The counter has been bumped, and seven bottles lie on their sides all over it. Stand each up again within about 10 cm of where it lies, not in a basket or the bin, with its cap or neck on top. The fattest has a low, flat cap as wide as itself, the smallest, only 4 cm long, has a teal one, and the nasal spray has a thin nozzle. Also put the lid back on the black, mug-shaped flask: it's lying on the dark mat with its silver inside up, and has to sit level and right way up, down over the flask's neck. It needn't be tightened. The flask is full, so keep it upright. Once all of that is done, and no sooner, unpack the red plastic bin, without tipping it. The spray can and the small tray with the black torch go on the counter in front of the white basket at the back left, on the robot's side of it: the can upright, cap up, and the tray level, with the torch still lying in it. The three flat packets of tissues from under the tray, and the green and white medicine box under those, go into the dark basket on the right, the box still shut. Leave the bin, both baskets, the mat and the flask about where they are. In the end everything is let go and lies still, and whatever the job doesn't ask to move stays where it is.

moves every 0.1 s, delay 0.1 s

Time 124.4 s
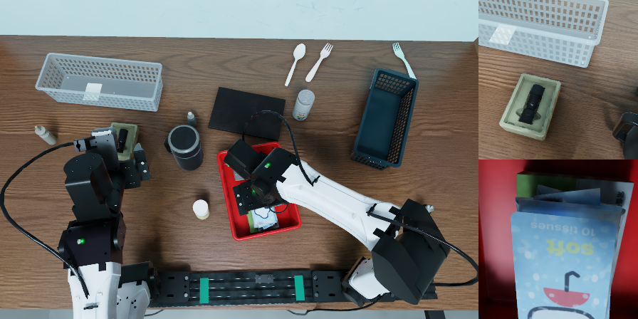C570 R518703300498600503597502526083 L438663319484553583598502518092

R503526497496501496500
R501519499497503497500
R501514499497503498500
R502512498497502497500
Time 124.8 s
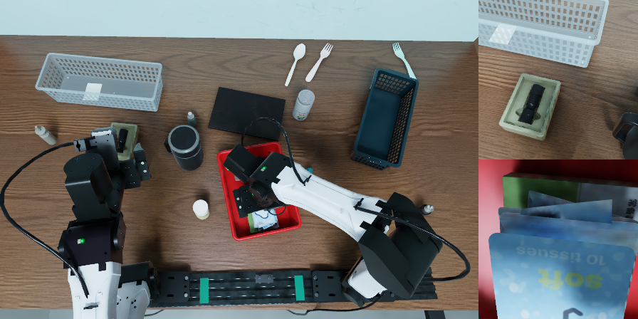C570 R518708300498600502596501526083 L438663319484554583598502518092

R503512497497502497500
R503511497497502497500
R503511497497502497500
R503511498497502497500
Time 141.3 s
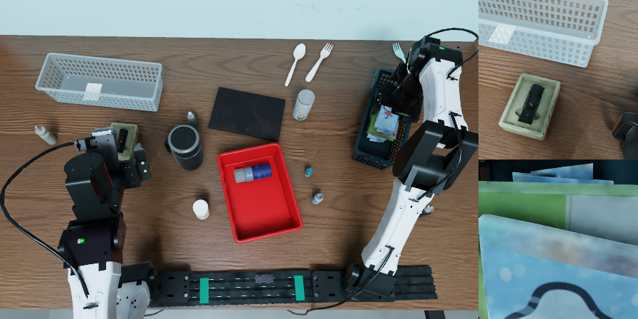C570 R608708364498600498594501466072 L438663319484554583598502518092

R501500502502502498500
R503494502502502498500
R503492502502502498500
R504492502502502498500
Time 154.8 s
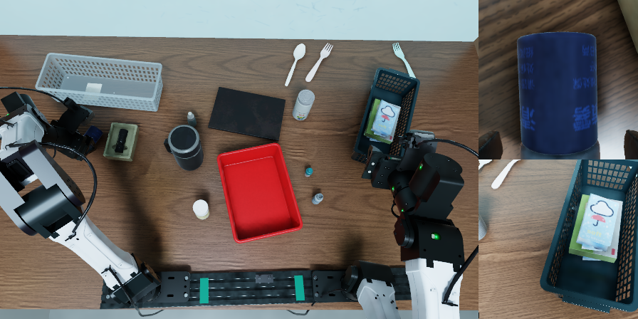C570 R586665321512554583599501485083 L396715344517594530588499453063

L507476509530502486500
L508486504535503481500
L510492502537504477500
L509498501535503478500
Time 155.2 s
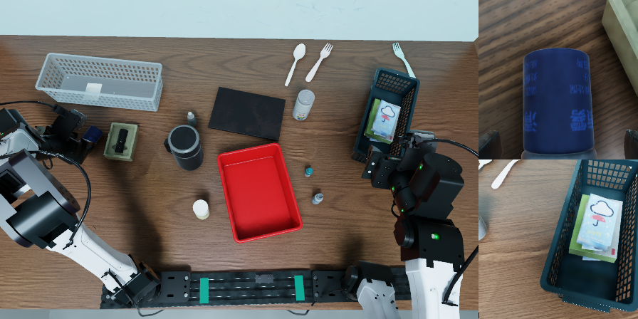C570 R586665321512554583599501485083 L396714345528580554588501453063

L508504500531503479500
L506511499518502486500
L502512498509500492500
L499503502505500498500
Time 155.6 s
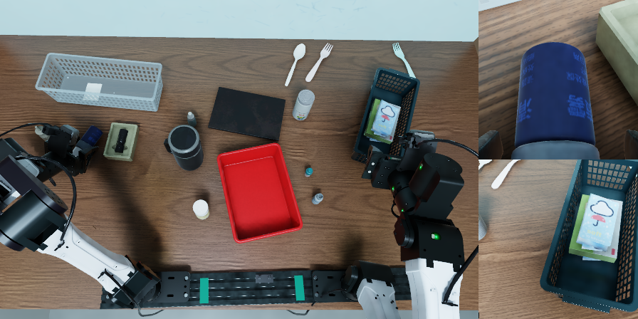C570 R586665321512554583599501485083 L396717345538557572588500453063

L498499502503500499500
hold
L498501500
L498501500
L498501500
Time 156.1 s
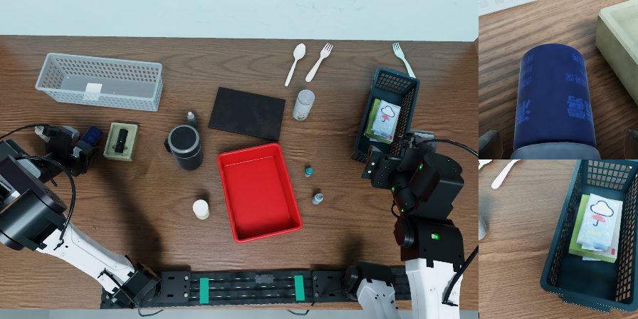C570 R586665321512554583599501485083 L396717345539555574588501453063

L498501501
hold
hold
L498498501
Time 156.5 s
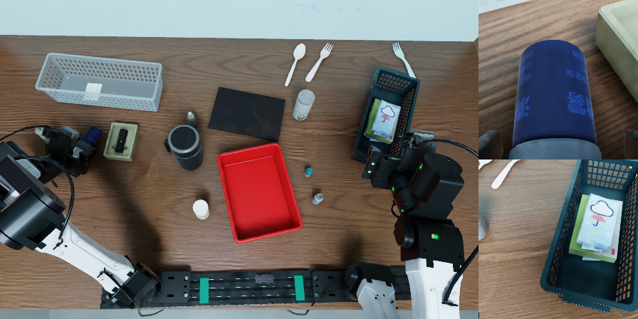C570 R586665321512554583599501485083 L396718345539554574588501453063

L498498501
L498499501
hold
hold
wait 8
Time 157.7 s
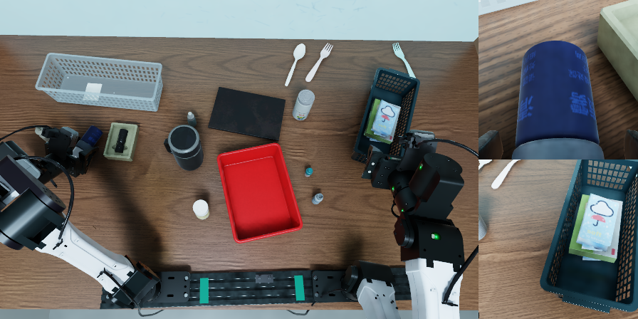C570 R586665321512554583599501485083 L396717345539554574588501453063

hold
hold
L500500500500500500470
L500500500500500500470
L500500500500500500486
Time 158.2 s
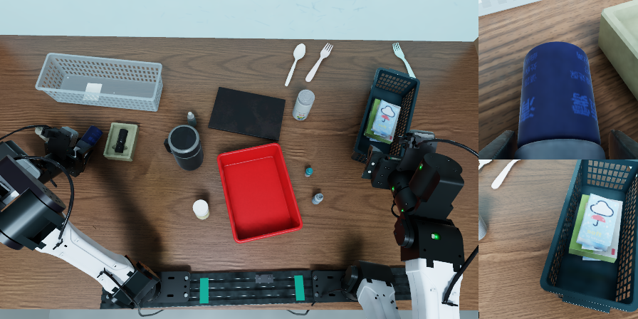C570 R586665321512554583599501485083 L396717345539554574588501453044

L501500500500500500493
L501500500500500500493
L501500500500500500493
L497482505498501507490
L494464510496503515490
L490455511489506527490
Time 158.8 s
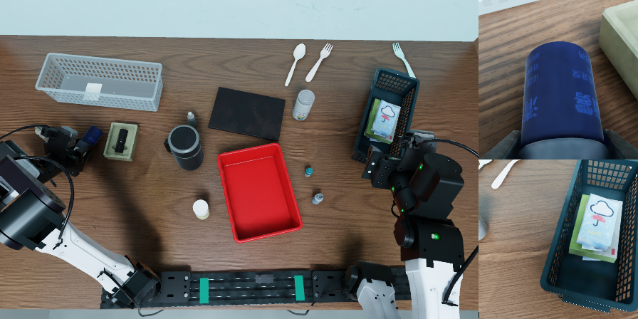C570 R586665321512554583599501485083 L395717345539556573588499453041

L488449513484510537490
L490450511481514543490
L491457505478516545490
L491472499475518544490
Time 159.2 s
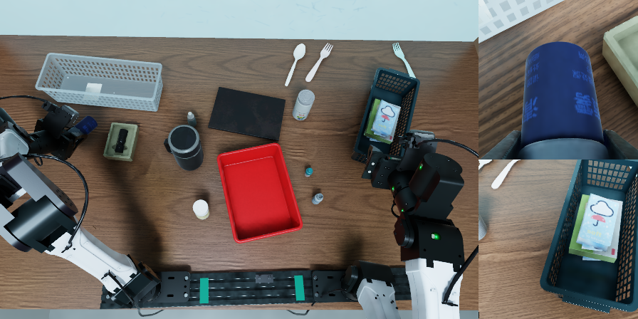C570 R586665321512554583599501485083 L395704348529578556582511443041

L490483498473520543490
L488484499472522545490
L487487501471523546490
L488492501470524545490
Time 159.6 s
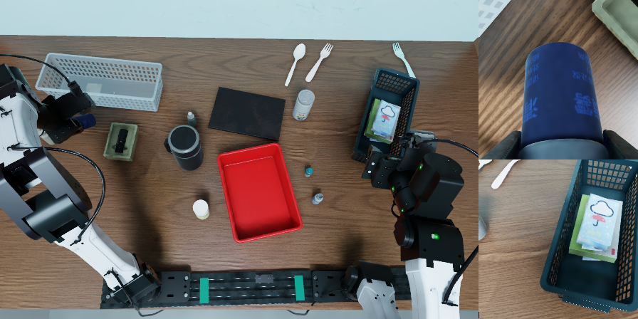C570 R586665321512554583599501485083 L396697350504596529561521423041

L488493501470524544490
L488496502472523541490
L489499503474522539490
L493508500476520533490
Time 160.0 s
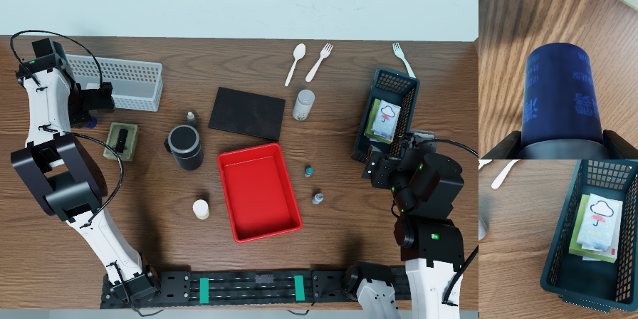C570 R586665321512554583599501485083 L397697353472596506531515406041

L496516497478517529490
L498517496482513522490
L500519494485510517490
L500519493489507511490
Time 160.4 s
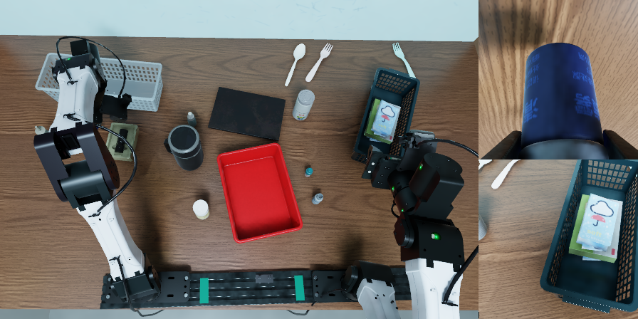C570 R586665321512554583599501485083 L398703355452587497513504401041

L501518493493504507490
L498514491495501504490
L495510490497498502490
L496506491497498502490
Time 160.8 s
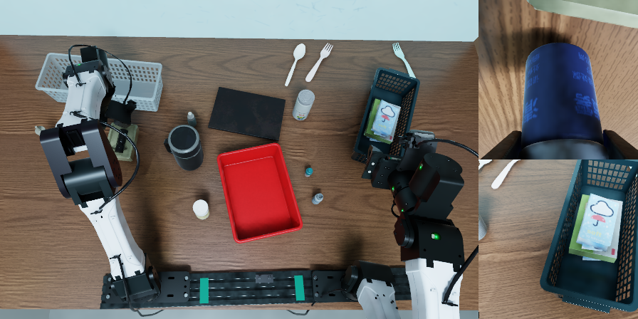C570 R586665321512554583599501485083 L398707356449586496511502401041

L498505492497499502490
L498505492497499502490
L498505492497500502490
L498505492497500502490
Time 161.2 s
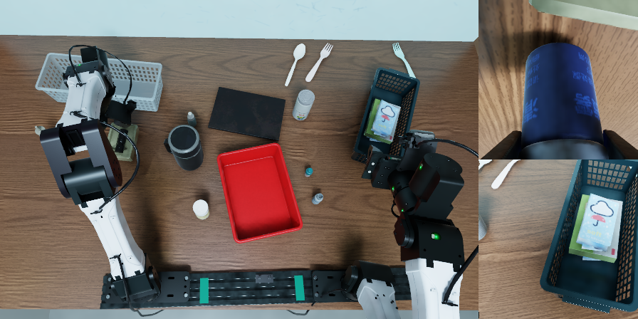C570 R586665321512554583599501485083 L398708356449586497511503401041

L499505491496500502490
L498502493497500502490
L497499495498500502490
L497499496
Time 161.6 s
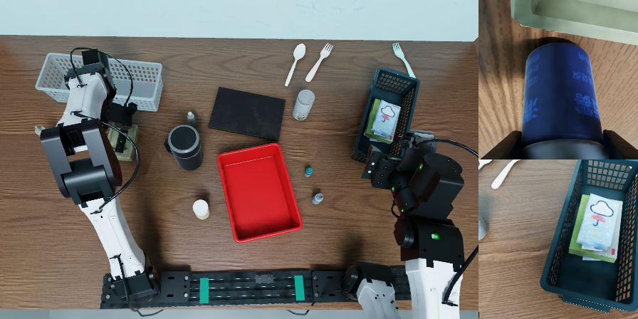C570 R586665321512554583599501485083 L398709354449586495511501401041

L498498498
L498497499
L499497499
L499498500
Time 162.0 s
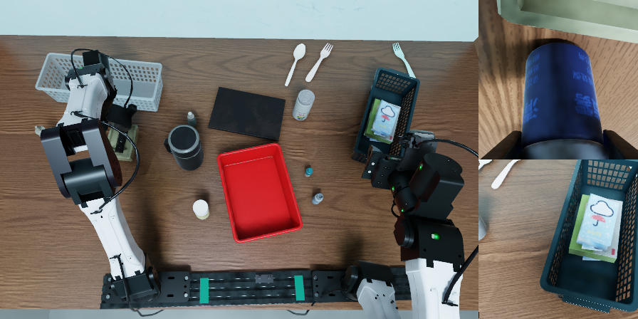C570 R586665321512554583599501485083 L398709354448585494511500401041

hold
hold
L500499500500500500525
L500498500500500500525
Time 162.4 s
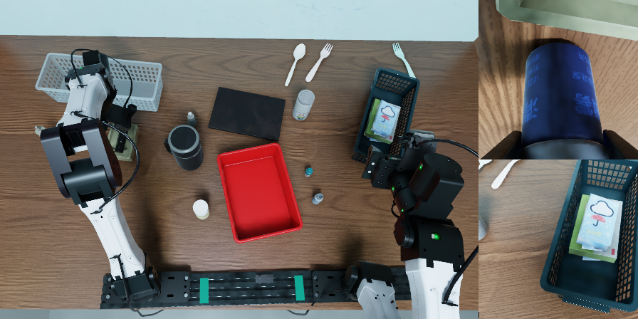C570 R586665321512554583599501485083 L397709354447585494511500401045

L500499501500500500515
L501499501
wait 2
L506476505504498500500
L512452508508496500500
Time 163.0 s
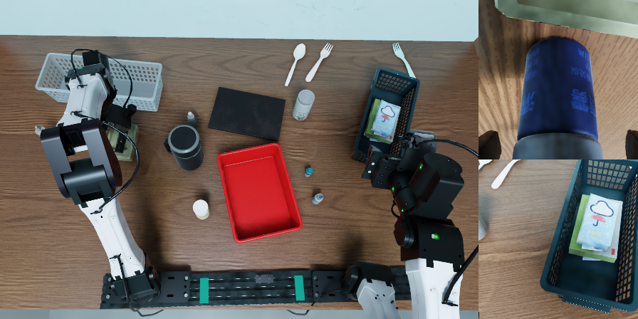C570 R586665321512554583599501485083 L397709353447585493511499401064

L523438514516493498500
L533432517523490495500
L552432509531484489500
L564437501537478484500
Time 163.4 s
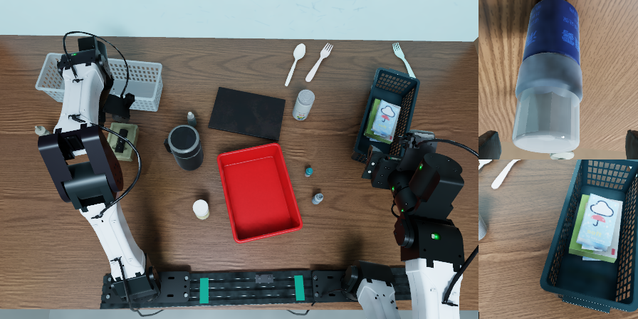C570 R586665321512554583599501485083 L402694353448585496519507402064

L563437490542472479500
L557441483543468476500
L538451474542463474500
L524460467540460473500
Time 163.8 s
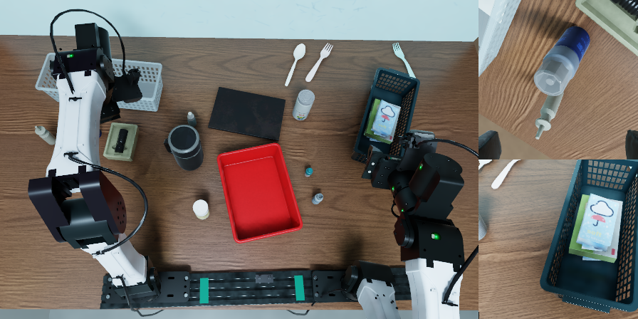C570 R586665321512554583599501485083 L417672349459588522545541420064

L522473462537461470500
L523481461536462467500
L529490462535465464500
L534494464535468461500
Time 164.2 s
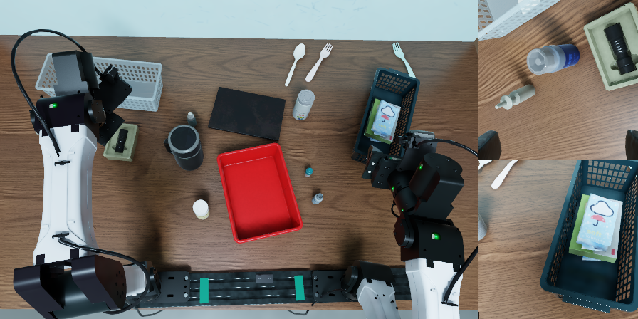C570 R586665321512554583599501485083 L423661335467583544578550464064

L537499468535473460500
L538502471534477460500
L533505476530484465500
L528507481526488469500
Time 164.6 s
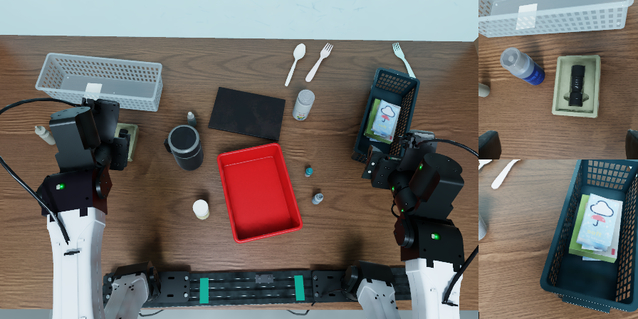C570 R586665321512554583599501485083 L431660324476569568596528505064

L522508488520493476500
L517508492514496480500
L513508497508499488500
L509511501503501494500
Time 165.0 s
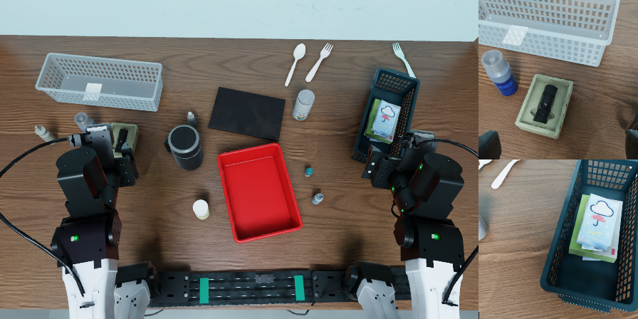C570 R586665321512554583599501485083 L435660318481555581598506520064

L507509502501502497500
L507506502501502498500
L507502502501502498500
L507502502501502498500
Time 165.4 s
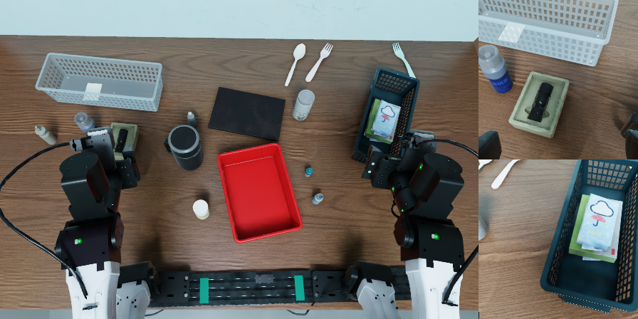C570 R586665321512554583599501485083 L436662318481554582598504520064

L507502502501502498500
L507502502501502498500
L505502502
L503501501
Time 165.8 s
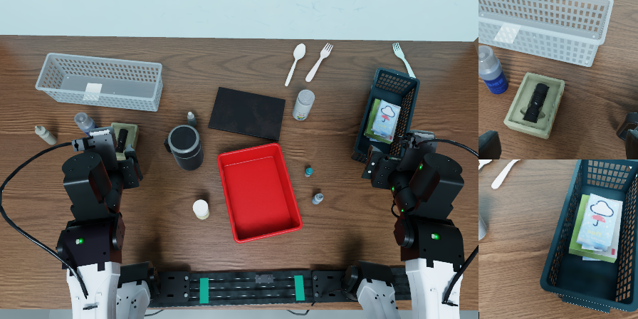C570 R586665321512554583599501485083 L437662318482554582598503519064

hold
hold
hold
hold
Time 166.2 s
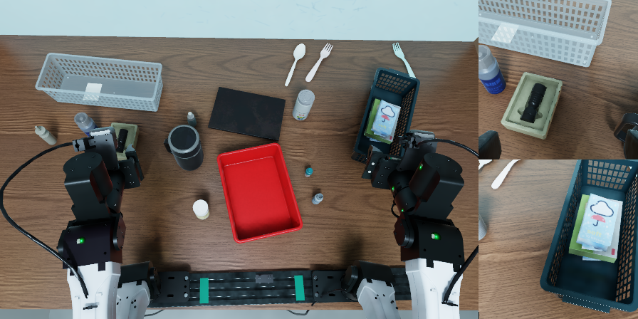C570 R586665321512554583599501485083 L437663319483554582598502519064

hold
hold
hold
hold
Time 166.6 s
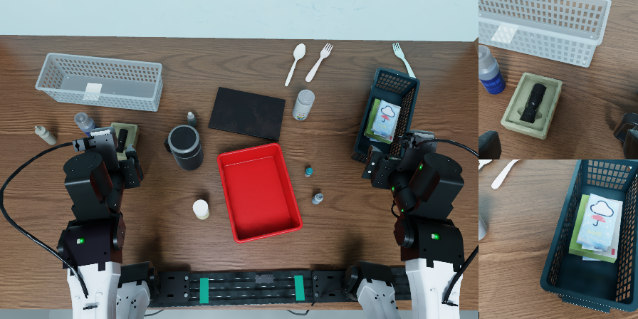C570 R586665321512554583599501485083 L437663319483554582598502519064

hold
hold
hold
hold
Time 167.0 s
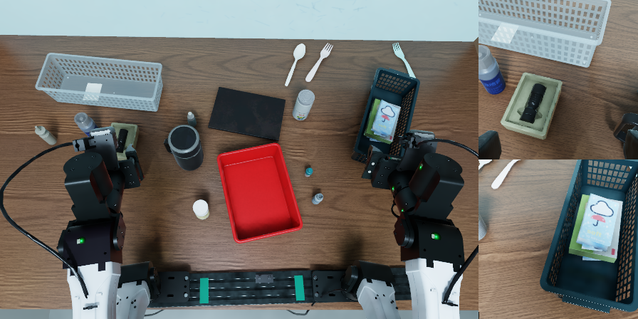C570 R586665321512554583599501485083 L437663319483554583598502519064

hold
hold
hold
hold
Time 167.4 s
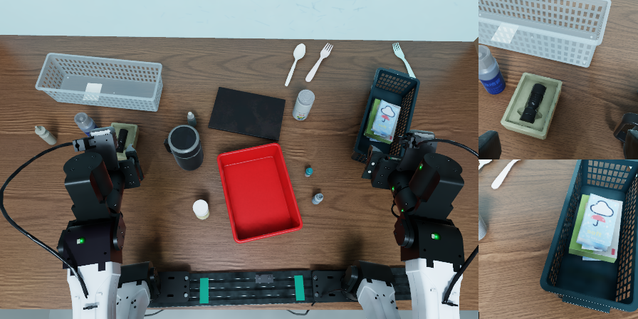C570 R586665321512554583599501485083 L437663319483554583598502519064

done
